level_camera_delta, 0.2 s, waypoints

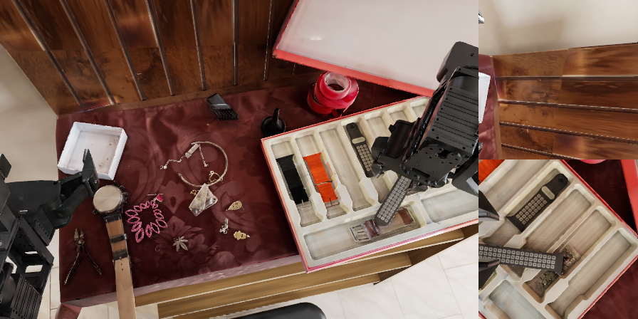R 235 560 241, 7 99 12, 87 0 -49, 41. L -263 505 256, -6 27 96, 100 0 6, 107. Camera 627, 0 90 43, 100 0 0

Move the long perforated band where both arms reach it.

R522499495500513500501
